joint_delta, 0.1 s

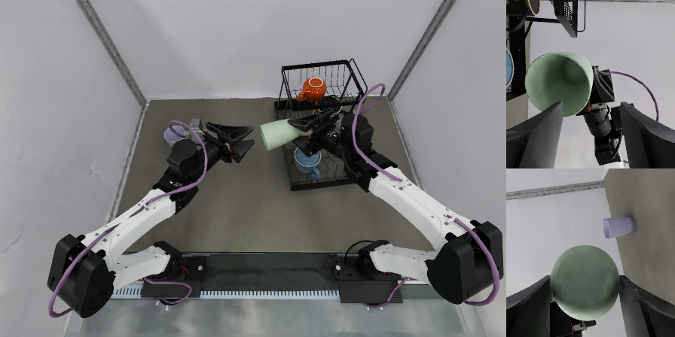R joints 24 70 51 4 -12 85, 345 -78 277, 77 58 -28, -21 -17 -96, 60. L joints -30 64 39 25 9 -90, 306 58 306, 77 -64 -2, 3 0 100, 53. Camera -111 21 859, 49 3 -87, 0 -100 -3

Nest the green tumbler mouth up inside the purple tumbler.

R500500500500500500487 L483565533553497500501
